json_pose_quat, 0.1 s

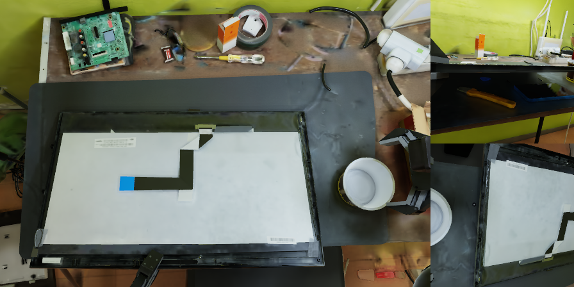R 251 -118 178, 0 52 -85, 100 0 -1, 107. L 93 309 93, 86 -44 -26, -29 0 -96, 11. Camera 145 202 867, 23 -2 -97, 0 -100 2
{"right": {"position": [0.251, -0.118, 0.178], "rotation": [0.193, -0.683, -0.679, -0.190], "gripper": 0.107}, "left": {"position": [0.093, 0.309, 0.093], "rotation": [0.281, -0.457, 0.649, -0.540], "gripper": 0.011}}

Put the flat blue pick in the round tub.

{"left": {"position": [0.110, 0.311, 0.142], "rotation": [0.247, -0.484, 0.662, -0.516], "gripper": 0.000}}
